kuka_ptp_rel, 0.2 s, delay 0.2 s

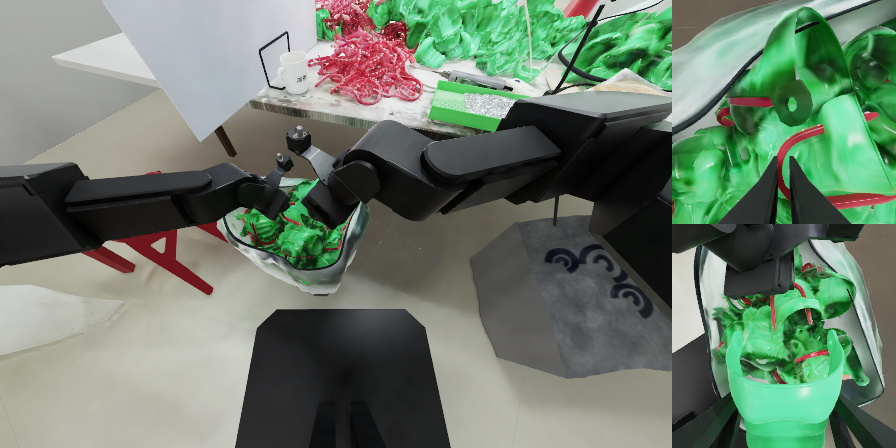R joints -74 19 91 -128 -67 -53 68, 436 45 -1, 28 41 -87, 83 -56 0, 60. L joints 60 -49 -90 114 70 30 -49, 518 158 -122, 36 -28 -89, -61 -79 1, 8. Torso joints 200. Base. Camera 222 24 290, 51 -1 -86, 0 -100 1

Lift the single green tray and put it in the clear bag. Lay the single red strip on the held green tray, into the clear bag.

R: PTP_REL {A1 0.00, A2 0.00, A3 0.00, A4 0.00, A5 -0.08, A6 0.37, A7 -0.44}
R: GRIP(19.3)
L: PTP_REL {A1 -0.49, A2 0.29, A3 -0.21, A4 -0.75, A5 -0.27, A6 0.00, A7 0.75}
L: GRIP(0.0)
